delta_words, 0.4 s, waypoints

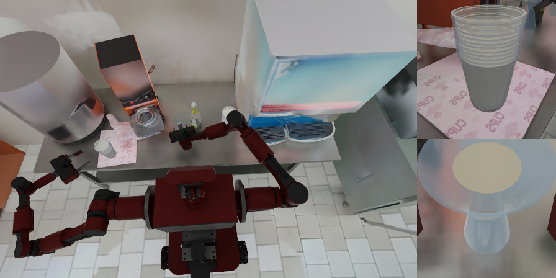R -187 1188 696, -25 62 74, 95 0 32, 76. L -731 1129 461, 71 17 68, 70 0 -72, 92. Camera 1278, 0 89 46, 100 0 0

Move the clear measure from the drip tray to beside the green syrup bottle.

R right 17 up 43 near 50 tipaway 0 L right 0 open 1
